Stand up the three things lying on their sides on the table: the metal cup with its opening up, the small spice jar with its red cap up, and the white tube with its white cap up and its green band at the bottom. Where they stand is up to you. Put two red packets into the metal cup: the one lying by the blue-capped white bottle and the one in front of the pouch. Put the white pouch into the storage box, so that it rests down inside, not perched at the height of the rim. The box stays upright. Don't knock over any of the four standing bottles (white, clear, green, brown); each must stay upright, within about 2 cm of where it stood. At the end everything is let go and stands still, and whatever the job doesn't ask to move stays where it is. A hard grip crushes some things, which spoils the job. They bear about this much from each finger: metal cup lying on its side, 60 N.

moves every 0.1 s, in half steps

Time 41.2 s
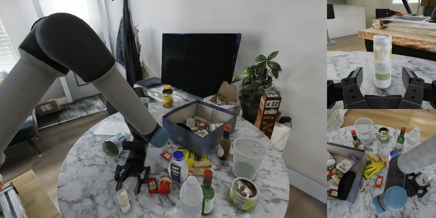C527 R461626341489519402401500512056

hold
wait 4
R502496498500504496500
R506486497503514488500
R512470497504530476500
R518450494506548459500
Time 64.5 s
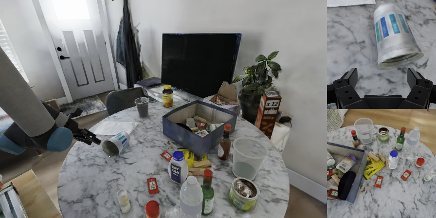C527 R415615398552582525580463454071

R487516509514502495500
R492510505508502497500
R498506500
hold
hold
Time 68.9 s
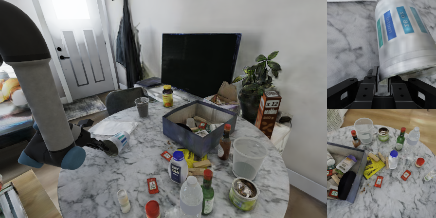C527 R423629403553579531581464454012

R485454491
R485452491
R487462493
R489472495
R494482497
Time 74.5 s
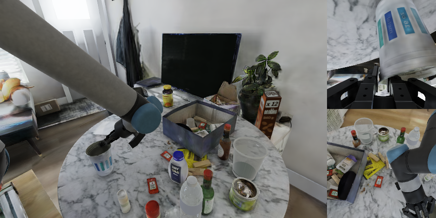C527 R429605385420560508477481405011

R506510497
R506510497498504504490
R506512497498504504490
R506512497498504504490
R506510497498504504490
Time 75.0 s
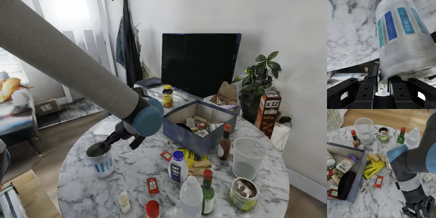C527 R430606384419559508476480405011

R506510499
R506508499
R504506500
R504504500
R504504502
R504502502
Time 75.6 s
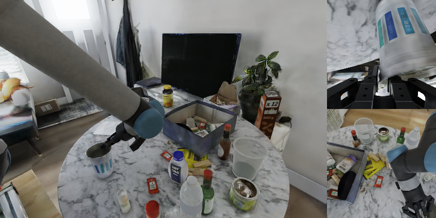C527 R430607384419558509475480405011

R504502502
hold
hold
hold
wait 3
R500500500500500500529
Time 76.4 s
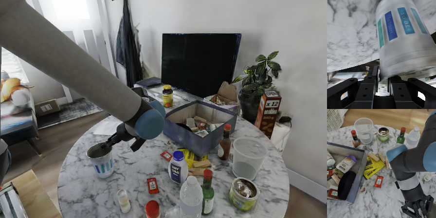C527 R430608384419558509475480405011

R498500498500500500529
R498500498500500500529
R498500498500500500529
R498500498500500500522
R500500500500500500508
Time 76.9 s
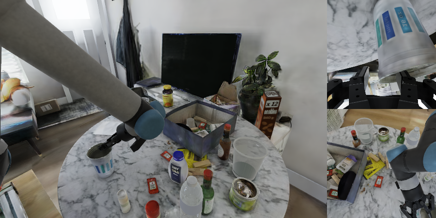C527 R430608384419558509475480405040

R500498500
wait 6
R510494499
R520486498
R530480497
R536476496
R540474494
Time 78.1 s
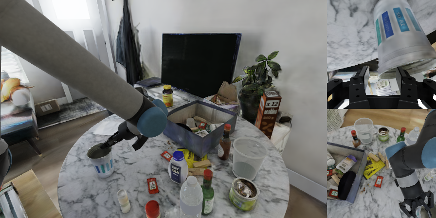C527 R433605384419557509475479405040

R542472494
R542472494
R542472496
R534476497
R524484498
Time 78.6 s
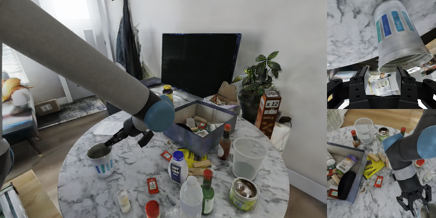C527 R439601383419557509475479405040

R516490498
R510494499
R506498499
R504498500
hold
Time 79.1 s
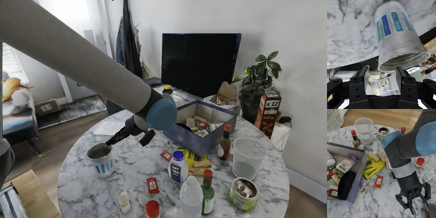C527 R440600383419558509475480405040

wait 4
R522496502495502490500
R563484508485504471500
R585476510480506462500
R575478509483506466500
R555482507488504475500
R531488505493502487500
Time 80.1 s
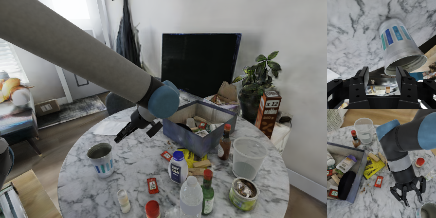C527 R450598384428569506469477408040

R515494505497500494500
R506498503
hold
hold
hold
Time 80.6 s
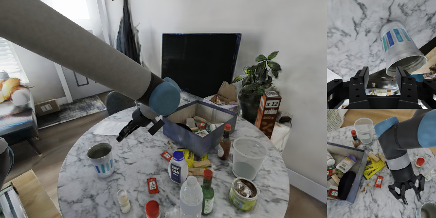C527 R452597384430571506469477408040

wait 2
R498506498496500498500
R502516496489498495500
R507532489477494488500
R517552484462492480500
R530570479447488469500
R544584480433488456500
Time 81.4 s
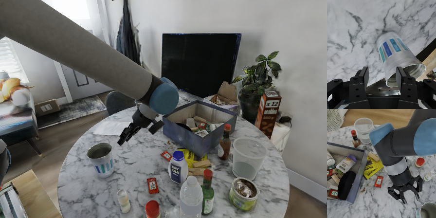C527 R453603382435576493470466411040

R563592484426488443500
R580596492421488427500
R595594507421490413500
R607586524426492399500
R615574543435494388500
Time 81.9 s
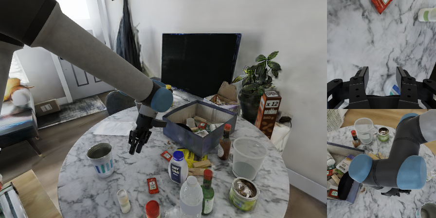C527 R465617382468584457458446427040

R615560563446496379500
R610542582460498375500
R598526597472498376500
R583512606484496381500
R567502608493496390500
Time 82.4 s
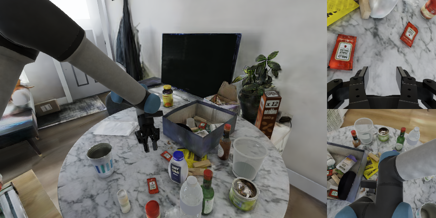C527 R481623393521576438430468436040

R550494602501496403500
R535490589504496421500
R523490566506496441500
R512494543504496463500
R507496525502498478500
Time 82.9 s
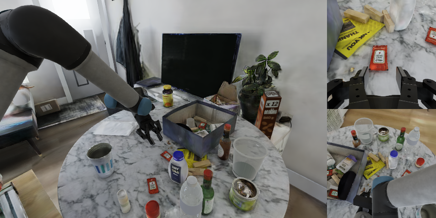C527 R486622405549563440424497435040

R503500512501500490500
R503500506
hold
hold
hold
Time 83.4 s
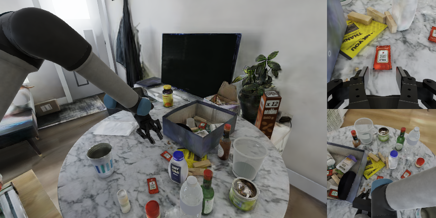C527 R486622407551562440424500435040

hold
hold
R505508491500500500516
R513516485500500500516
R518522476500500500516
R523528472500500500516
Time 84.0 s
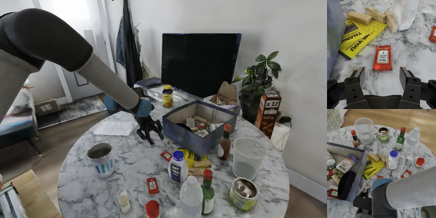C527 R487623406552562440424500435053

R525530469500500500506
R527530467
R527530467
R527532465
R527532465
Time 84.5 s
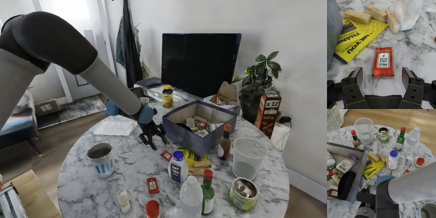C527 R491628402552562441425500434056

R525530467
R523526472
R520524474
R516518478
R512516481
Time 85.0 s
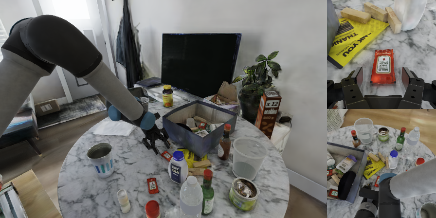C527 R494631398552562441425500434056

R511512485
R509508487
R507506489
R505504491
R503504494500500500481
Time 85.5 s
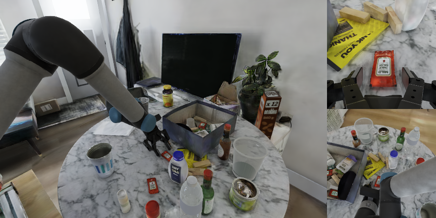C527 R495633397552562441425500434056

R501502494500500500481
R502502496500500500481
R502502496
R502500496500500500491
hold
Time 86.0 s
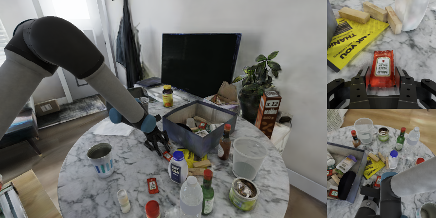C527 R495633396552562441425500434037

hold
hold
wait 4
R496488504
R493478509
R489468513
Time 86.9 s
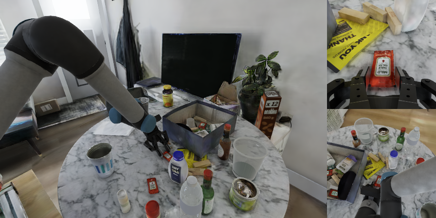C527 R495632396552561440425500434037

R486458517
R484452522
R484452522
R488462519
R492472517
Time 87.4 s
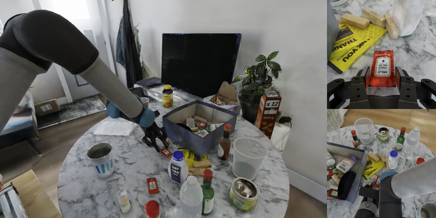C527 R493627397551561440424499435037

R495480513
R497486510
R497488510
R497490510
R497492510
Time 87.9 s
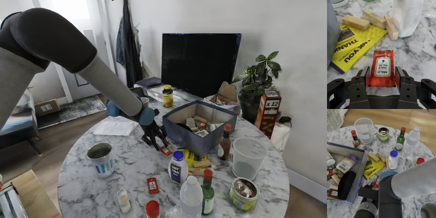C527 R493626398552561440424499435037

R499494508
R498496504
hold
hold
hold
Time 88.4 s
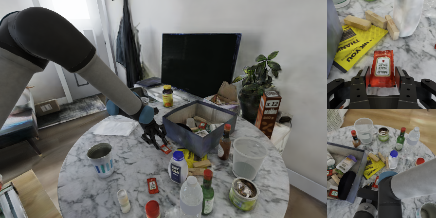C527 R493625399552562441425500434037

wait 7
R497496494500500504500
R486476485507502511500
R467448469516506521500
R439416454527508533500
R410388439541510544500
R376368428551510551500
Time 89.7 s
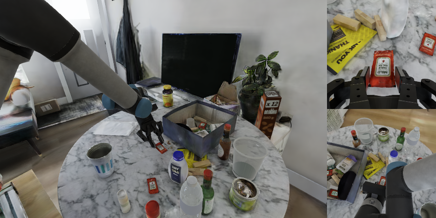C527 R486616394542573446423497436037

R348358422560508556500
R324358423566504558500
R310366428570500555500
R307380438569496551500
R318398449567494544500
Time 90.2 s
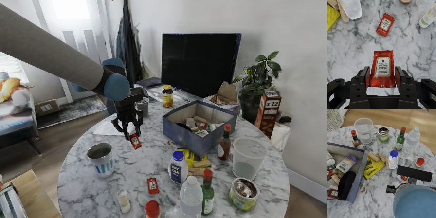C527 R461596383516595474423496437037

R342420463558494537500
R379442474545494526500
R420464484530496517500
R453480491517498510500
R475490494509500505500
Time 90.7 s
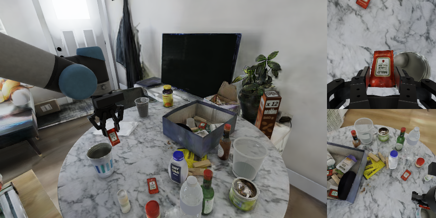C527 R444587379504600496425500434037

R488496497
R494498499
hold
hold
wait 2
R473502489505500506500
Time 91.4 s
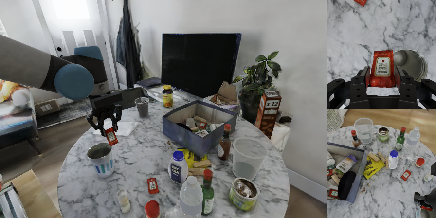C527 R443587379503600497424500434037

R422506467515500515500
R397510458522500520500
R410510463520498516500
R435508474515498513500
R462504486509498507500
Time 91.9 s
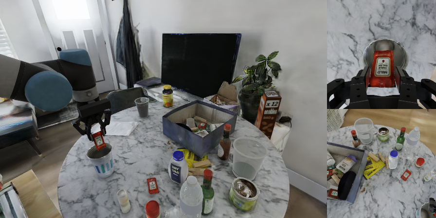C527 R431588374495600505424500434037

R481502494
R492502497
hold
hold
hold
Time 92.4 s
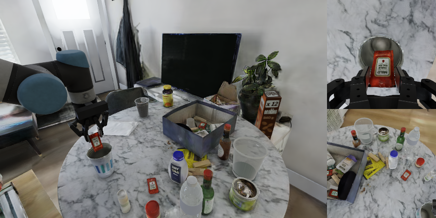C527 R430588373494600507425500434037

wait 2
R502512504
R505542508
R505582512
R501614510
R497628508
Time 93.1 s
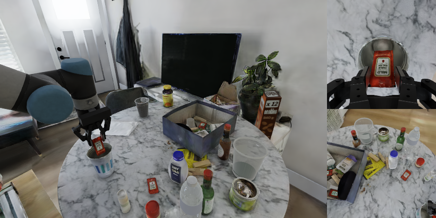C527 R430596375494600507425500434037

R492614505
R492582501
R494550501
R494526499
R496512500
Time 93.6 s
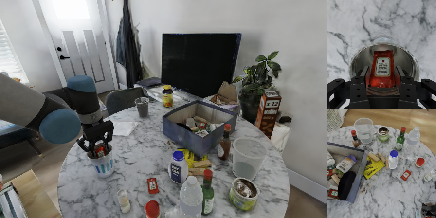C527 R430608375494600507425500434037

R496506500
R498504500
hold
hold
hold
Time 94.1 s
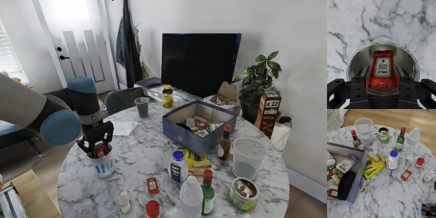C527 R430609375494600506425500434037

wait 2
R500498500500500500508
R500498500500500500508
R500500500500500500508
R500498500500500500508
hold
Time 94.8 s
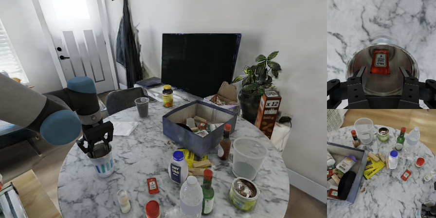C527 R429609375494600506425499434045

hold
hold
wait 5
R500488500
R500476500
R500466500
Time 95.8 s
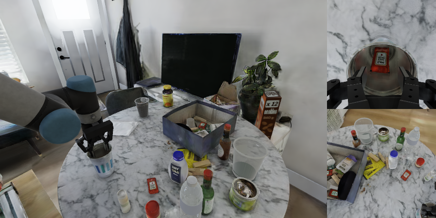C527 R429607375494600506425500434045

R500458500
R500454500
R500452500
R500452500
R500450500
